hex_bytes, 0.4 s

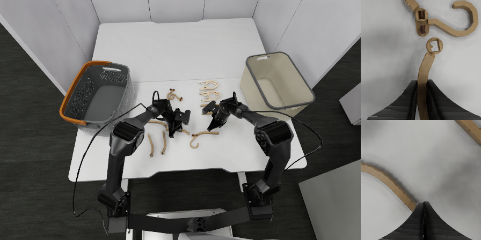R 188 931 478, -8 99 7, 72 2 69, 0. L -2 951 462, 35 93 -8, -20 -1 -98, 10. Camera 993, 0 88 48, 100 0 0

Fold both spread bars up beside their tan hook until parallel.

800800800800800800FFF8277A88677E880280AFFF
